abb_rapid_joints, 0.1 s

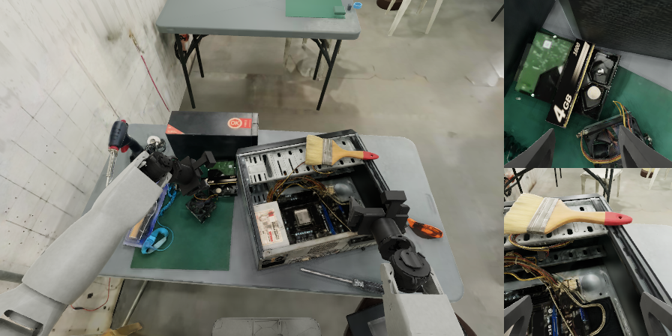R joints 31 -3 -3 125 -3 -27 0, 441 -254 222, 92 -3 -39, -2 -100 2, 89. L joints 12 42 -29 -94 -6 35 51, 559 223 126, 30 -41 -86, -90 -43 -10, 53. Torso joints -157. Base. Head 0 58. Camera 160 59 839, 53 0 -85, 0 -100 -1
T_ROB_R: MoveAbsJ [31.3,-3.4,-3.1,125.0,-3.2,-26.8,-0.4], vmax, fine, tool0;
T_ROB_R: g_MoveTo 89.2;
T_ROB_L: MoveAbsJ [11.7,42.2,-28.9,-94.1,-5.8,35.5,51.1], vmax, fine, tool0;
T_ROB_L: g_MoveTo 53.0;
Set_torso [-157.3];
Set_base [0.0,0.0,0.0];
Set_head [0.0,58.0];

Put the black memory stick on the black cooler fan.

T_ROB_R: g_MoveTo 89.1;
T_ROB_L: MoveAbsJ [17.7,42.2,-34.3,-89.2,-8.6,32.4,57.0], vmax, fine, tool0;
T_ROB_L: g_MoveTo 54.1;
Set_base [-0.1,-0.1,0.0];
